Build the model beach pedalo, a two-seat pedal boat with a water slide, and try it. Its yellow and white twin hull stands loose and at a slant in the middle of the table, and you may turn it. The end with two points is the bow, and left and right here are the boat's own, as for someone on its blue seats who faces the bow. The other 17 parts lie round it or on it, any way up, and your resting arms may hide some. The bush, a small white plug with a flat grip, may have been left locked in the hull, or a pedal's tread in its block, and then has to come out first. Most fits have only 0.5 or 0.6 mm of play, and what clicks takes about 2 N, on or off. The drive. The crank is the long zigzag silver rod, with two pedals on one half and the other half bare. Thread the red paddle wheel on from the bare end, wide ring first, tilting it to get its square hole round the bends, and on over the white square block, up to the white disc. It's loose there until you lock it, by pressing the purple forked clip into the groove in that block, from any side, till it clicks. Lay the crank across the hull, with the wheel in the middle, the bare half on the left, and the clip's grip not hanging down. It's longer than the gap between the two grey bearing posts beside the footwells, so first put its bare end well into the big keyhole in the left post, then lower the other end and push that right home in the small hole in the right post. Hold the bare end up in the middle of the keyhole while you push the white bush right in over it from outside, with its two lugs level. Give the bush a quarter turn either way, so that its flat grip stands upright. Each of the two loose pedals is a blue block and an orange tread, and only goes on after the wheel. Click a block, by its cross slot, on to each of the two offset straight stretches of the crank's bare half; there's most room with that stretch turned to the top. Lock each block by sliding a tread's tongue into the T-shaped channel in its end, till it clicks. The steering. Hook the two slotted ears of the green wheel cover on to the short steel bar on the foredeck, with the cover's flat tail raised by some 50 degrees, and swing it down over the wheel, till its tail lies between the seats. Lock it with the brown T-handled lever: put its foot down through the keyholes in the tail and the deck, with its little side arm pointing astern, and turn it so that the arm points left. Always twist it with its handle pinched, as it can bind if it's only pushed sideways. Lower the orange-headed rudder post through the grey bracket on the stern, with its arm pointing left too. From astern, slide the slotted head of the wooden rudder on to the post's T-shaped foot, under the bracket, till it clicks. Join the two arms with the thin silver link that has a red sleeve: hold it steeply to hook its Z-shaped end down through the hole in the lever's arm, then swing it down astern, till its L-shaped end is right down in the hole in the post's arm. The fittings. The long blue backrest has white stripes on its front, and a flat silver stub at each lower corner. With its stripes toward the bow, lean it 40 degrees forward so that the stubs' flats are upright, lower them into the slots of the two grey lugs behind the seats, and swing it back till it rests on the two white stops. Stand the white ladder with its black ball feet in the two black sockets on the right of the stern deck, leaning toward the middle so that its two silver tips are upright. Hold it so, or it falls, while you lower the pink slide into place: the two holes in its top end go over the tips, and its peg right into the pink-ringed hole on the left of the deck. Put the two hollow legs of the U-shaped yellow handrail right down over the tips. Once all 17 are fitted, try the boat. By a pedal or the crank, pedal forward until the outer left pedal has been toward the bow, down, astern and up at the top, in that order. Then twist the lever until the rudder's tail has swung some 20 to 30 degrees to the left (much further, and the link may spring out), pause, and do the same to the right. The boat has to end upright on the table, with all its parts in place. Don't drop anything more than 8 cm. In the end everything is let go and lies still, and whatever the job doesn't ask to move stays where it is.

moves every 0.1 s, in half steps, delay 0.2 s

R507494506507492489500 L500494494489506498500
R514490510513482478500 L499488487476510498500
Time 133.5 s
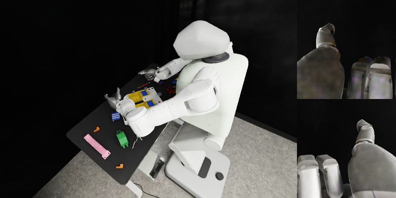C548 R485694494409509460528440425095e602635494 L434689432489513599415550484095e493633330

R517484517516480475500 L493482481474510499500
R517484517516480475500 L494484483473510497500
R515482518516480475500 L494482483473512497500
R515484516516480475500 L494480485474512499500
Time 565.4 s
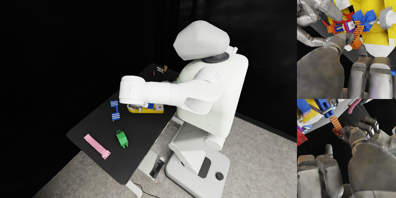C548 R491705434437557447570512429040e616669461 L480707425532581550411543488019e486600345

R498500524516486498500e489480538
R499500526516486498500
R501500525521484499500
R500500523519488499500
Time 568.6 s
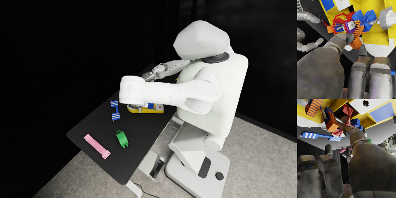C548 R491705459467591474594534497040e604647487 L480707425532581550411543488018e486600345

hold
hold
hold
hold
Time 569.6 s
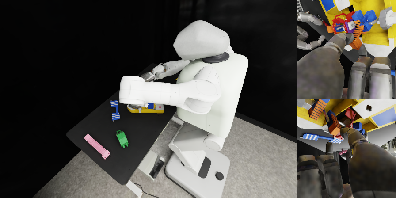C548 R490707459466591475594535499029e602647487 L480707425532581550411543488018e486600345

R496506500
R497508497
R497508497498498501500
R497506497
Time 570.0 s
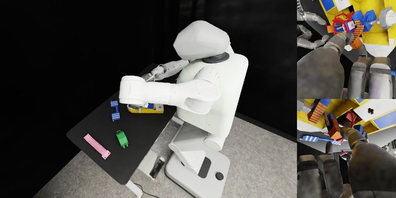C548 R489710459466591475594535499029e600647487 L480707425532581550411543488018e486600345

R497506497
R497506497
R497506497
R497506497e491492504
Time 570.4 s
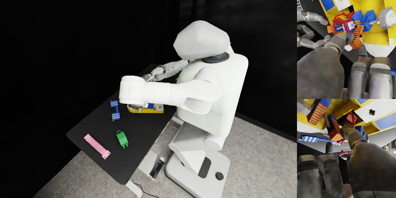C548 R489711458466591475594535500029e598647486 L480707425532581550411543488018e486600345

R499506498e491490505
R496502501
R497506499
R497506497
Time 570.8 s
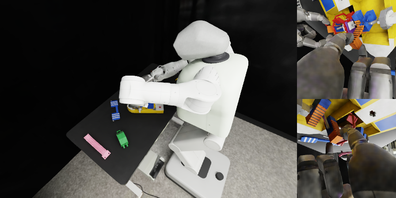C548 R488712458466591475594535500029e597646486 L480707425532581550411543488018e486600345

R497506497
R497506497
R499504498
hold
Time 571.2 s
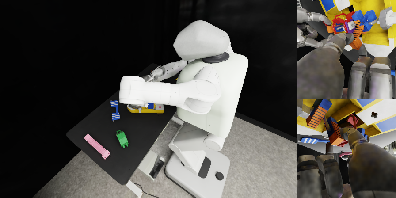C548 R488714458466591475594535500029e596647486 L480707425532581550411543488018e486600345

hold
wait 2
R500500500501500502480
R500500500501500502480
R500500500500500500493
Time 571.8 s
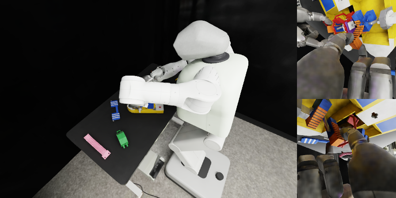C548 R488714458466590475594535500018e596647485 L480707425532581550411543488018e486600345

R500500500500500500493
R500500500500500500493
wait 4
L502502499501500502490
L504504500502500506490
L506504500
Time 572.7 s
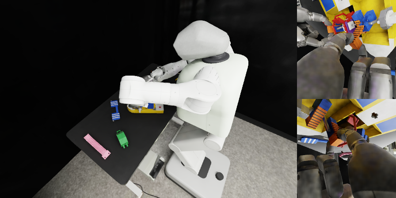C548 R488714458466590475594535500018e596647485 L480707425532581550411543488018e486601345

L506504500
L502506499501500502490
L502506499
L502506499
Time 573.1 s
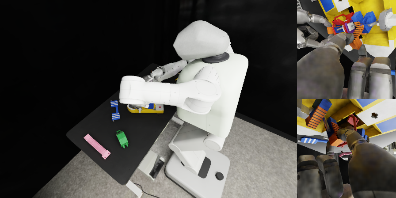C548 R488714458466590475594535500018e596647485 L481707425530581551410541488018e486601346

L503506501
L503506501
L502504499
hold
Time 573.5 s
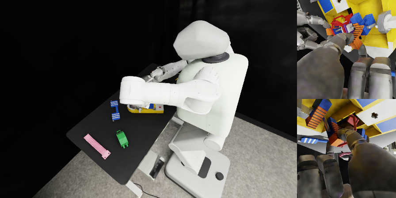C548 R488714458466590475594535500018e596647485 L482709425530581551410541488018e486602346

hold
hold
L502500499501498508490
L504498500500498517490
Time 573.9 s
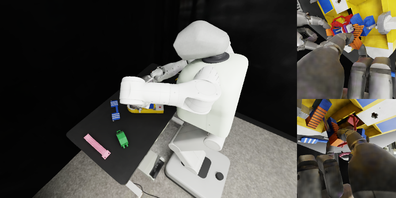C548 R488714458466590475594535500018e596647485 L482709425530581551410541488018e486602347

L507500502499500515490
L507500502499500515490
L506500500498500518490
L507500502498500511490
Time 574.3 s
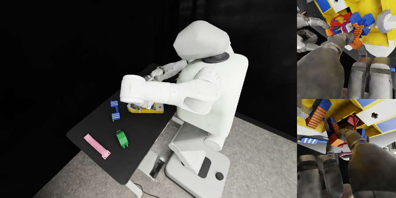C548 R488714458466590475594535500018e596647485 L483709425519584551405530487018e486602349

L505502502
L502504499
L500506500
L500506500
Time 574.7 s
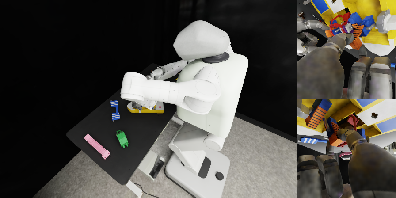C548 R488714458466590475594535500018e596647485 L484709425515585550404525487018e487602352

L502504499
L503504497
L503504497
L504504499
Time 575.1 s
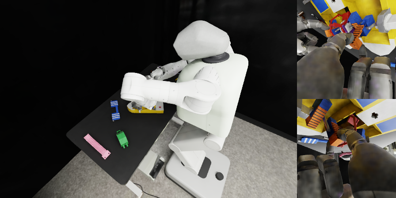C548 R488714458466590475593535500018e596647485 L483709425515585551404524487018e487603352

L503504497
L503504497
L503504497
L503504497
L504504499
L503504497
L503504497
L503504497
L503504497
L502500499
L502498499
L500496500
L498494501501502502490
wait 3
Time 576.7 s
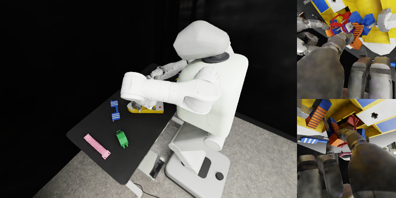C548 R488714458466590475593535500018e596647485 L483708425515585551404524487018e487602352

hold
L500502500
L500504500
hold
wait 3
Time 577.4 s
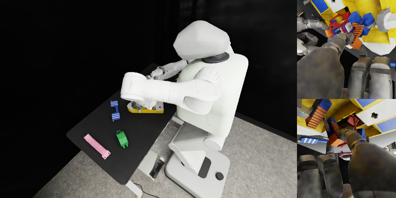C548 R488714458466590475593535500018e596647485 L483709425515585551404524487018e487603352

L500504500
L502506499
L502506499
L500506500
L502506499
L502506499
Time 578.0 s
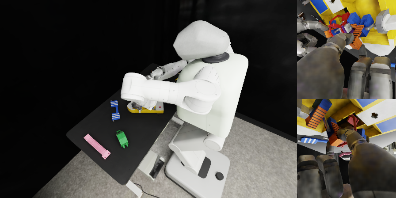C548 R488714458466590475593535500018e596647485 L483710425515585551404524488018e487603353

hold
hold
hold
hold
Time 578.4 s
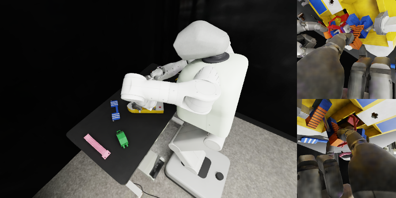C548 R488714458466590475593535500018e596647485 L484711425515585551404524488018e487604353

L503502501
L503504501
L502506499
L502508499
L502506499
L502506499
L502506499
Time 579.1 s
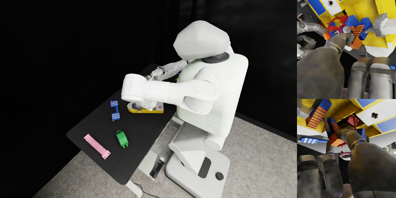C548 R488714458466590475593535500018e596647485 L484712425514585551404524488018e487605353

L502506499
L502508499
L502506499
hold
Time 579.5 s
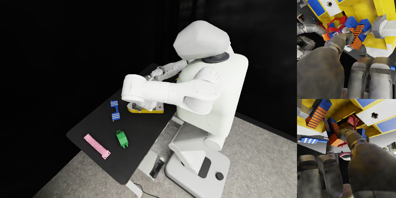C548 R488714458466590475593535500018e596647485 L484713425515585551404524488018e487606353

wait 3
L502502499
L502504499
L502504499
L502504499
L502504499
L502504499
L504504499
L504504499
L501502497
L501502497
L504504499
L504504499
L503504497
L503504497
L502502499
R500500500500500500522 L502502499500502500522
R500500500500500500522 L503504497500502500522
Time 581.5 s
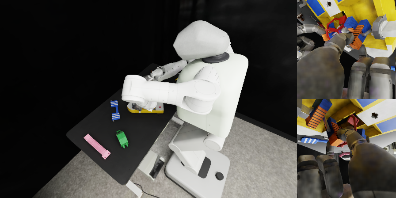C548 R488714458466590475593535500018e596647485 L484713425514585551404523488018e487607354

R500500500500500500513 L504504499498500501514
hold
hold
hold
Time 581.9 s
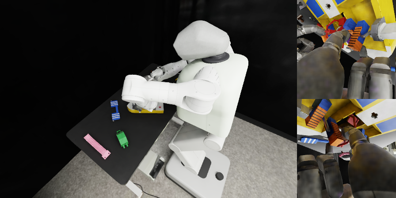C548 R488714458466590475594535500033e597647486 L484714425514585550403523488034e487606354

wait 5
R503490503 L498490494
R508478505 L496480491
R507478508 L495480493
R507480508 L497480493
R508476510 L497478493
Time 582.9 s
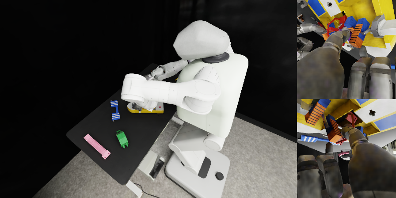C548 R489711458466590474594535500033e598646487 L484711424514585551403523488034e487604353

R508480510 L497482493
R504490505 L499488496
L499492496
L499494498
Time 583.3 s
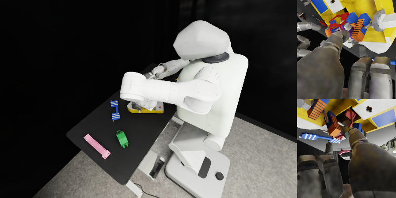C548 R490707459466590475594535500034e600644489 L484708422514585551403523488034e486601351

L499494498
L499494498e498500488
L499494496e499500485
L500496496
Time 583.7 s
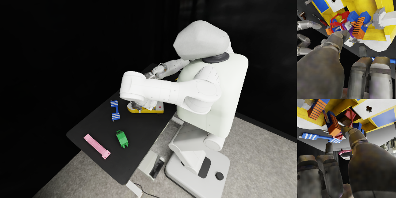C548 R490707459466590475594535500034e600644489 L483706422514585551403523488034e486600350

L499494498
L499494498
L499494498
hold
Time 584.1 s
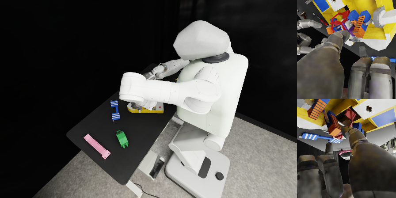C548 R490707459466590475594535500034e600644489 L483705421514585551403523488034e486599348

hold
hold
hold
L496502489497500499536
L491502478493498498536
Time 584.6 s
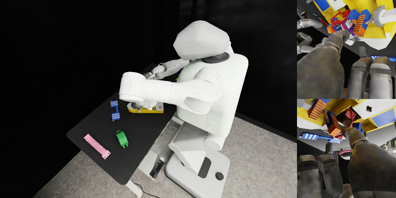C548 R490707459466590475594535500034e600644489 L483704421514585551403523488034e486598348

L488502475491496499519
L488502475491496499500
L488504475491496499500
L488502475491496499500
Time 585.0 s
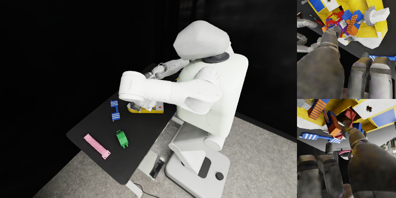C548 R490707459466590475594535500034e600644489 L481705416514588546404523484070e486596347

L489502476491498499500
L489502476491498499500e505480513
L488502475492496501500e505480518
L488502479492498501500
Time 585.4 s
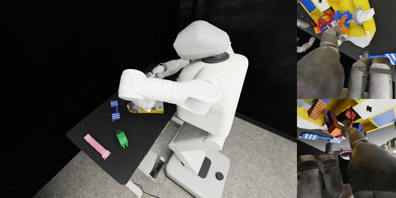C548 R490707459466590475594535500034e600644489 L479706410513591540405523480070e487594347

L487502477491496499500
L488502475491496499500
L488502475491498499500
L488502475491498499500e506482517
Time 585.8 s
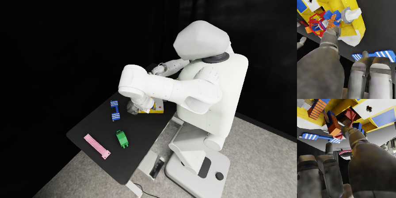C548 R490707459466590475594535500034e600644489 L476706406513593535405521477070e487591348

L489502476492496501500e506482521
L490502478492498501500
L488502475491496499500
L486502475491496499500
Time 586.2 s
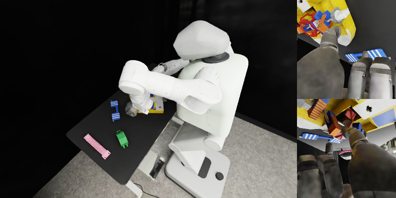C548 R490707459466590475594535500034e600644489 L474707400512595528406520474070e488587351

L487502477492498501500e507486519
L489504476492498501500e507486525
L490502478491498499500
L489502476491496499500
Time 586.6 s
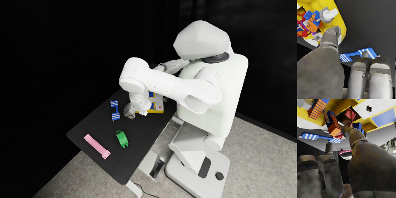C548 R490707459466590475594535500034e600644489 L472708395512597523406518470070e489586352

L488502475489496500500
L488504475491498499500
L487502477492498501500e509490522
L488502475492496501500e511490528
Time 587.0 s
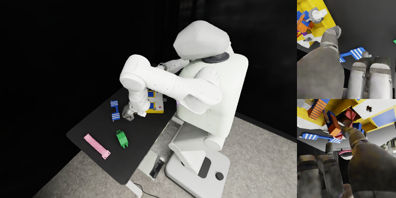C548 R490707459466590475594535500034e600644489 L469709389512598515407517467070e490584355

L490502478491498499500
L489502476491498499500
L486502475492496501500
L488504475491496499500
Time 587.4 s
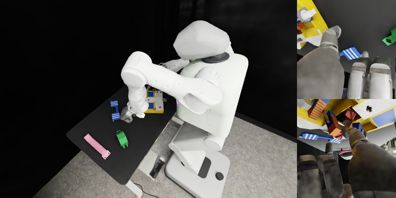C548 R490707459466590475594535500034e600644489 L467709384512599510408515464070e491583358

L489504476491496499500e509496524
L489502476491498499500e511496530
L490502478491498499500
L489502476492496501500
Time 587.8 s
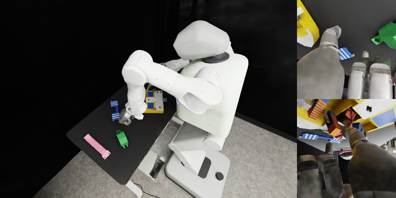C548 R490707459466590475594535500034e600644489 L464710378512599503409512460070e492582360

L488504475492498501500
L488504475491498499500
L488504475489496500500e509502524
L489504476489496500500e511504528
